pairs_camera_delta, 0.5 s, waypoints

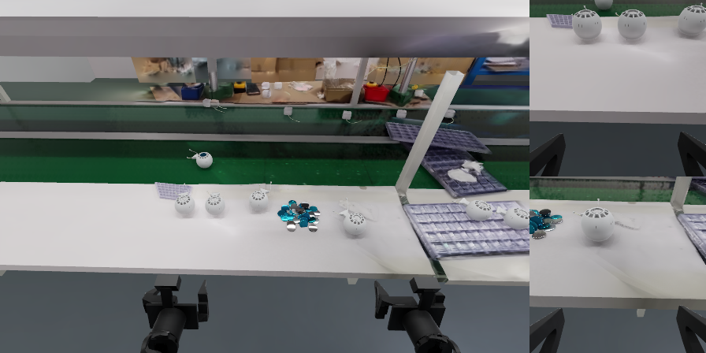R 311 258 616, 2 -38 92, 100 -1 -3, 89. L -190 261 627, 1 -36 93, 100 1 -1, 89. Base. Camera 672, 0 -74 -67

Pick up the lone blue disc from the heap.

base forward=+24 left=+0 turn_left=+0.0
